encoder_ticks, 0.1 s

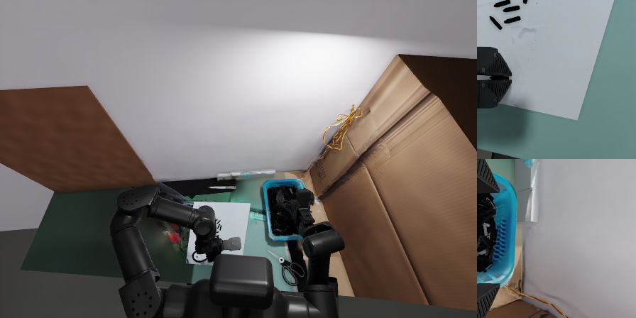R joints 2 -14 -8 -145 -32 83 -10, 484 -231 145, 79 13 -60, 17 -99 1, 108. L joints -90 38 -111 -133 127 65 52, 175 99 41, -1 1 -100, -98 -18 1, 5. Camera 71 12 1225, 46 2 -89, 7 -100 2
2071,1884,1953,400,1678,2993,1930,108,1023,2477,783,530,3495,2788,2644,5

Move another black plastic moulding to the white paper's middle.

2071,1884,1953,400,1678,2993,1930,108,1003,2527,790,593,3527,2761,2636,0
